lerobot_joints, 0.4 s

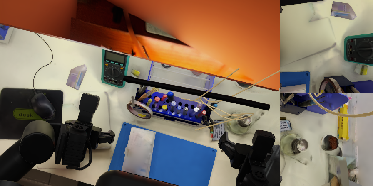R joints 31 -50 10 -132 -62 30 -41, 335 -255 147, 70 3 -71, 4 -100 -1, 107. L joints 22 37 -14 -132 89 56 72, 244 192 114, 34 0 -94, 0 -100 0, 107. Camera 163 20 1192, 20 6 -98, 26 -97 0
{"right_j1.pos": 30.9, "right_j2.pos": -50.3, "right_j3.pos": 10.0, "right_j4.pos": -132.3, "right_j5.pos": -62.1, "right_j6.pos": 29.8, "right_j7.pos": -40.7, "right_grip.pos": 100, "left_j1.pos": 22.3, "left_j2.pos": 36.5, "left_j3.pos": -13.7, "left_j4.pos": -132.4, "left_j5.pos": 89.4, "left_j6.pos": 55.8, "left_j7.pos": 71.7, "left_grip.pos": 100}

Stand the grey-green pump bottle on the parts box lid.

{"right_j1.pos": 28.8, "right_j2.pos": -49.9, "right_j3.pos": 11.1, "right_j4.pos": -129.9, "right_j5.pos": -62.0, "right_j6.pos": 30.2, "right_j7.pos": -39.7, "right_grip.pos": 88, "left_j1.pos": 22.3, "left_j2.pos": 36.5, "left_j3.pos": -13.7, "left_j4.pos": -132.4, "left_j5.pos": 89.4, "left_j6.pos": 55.8, "left_j7.pos": 71.7, "left_grip.pos": 100}
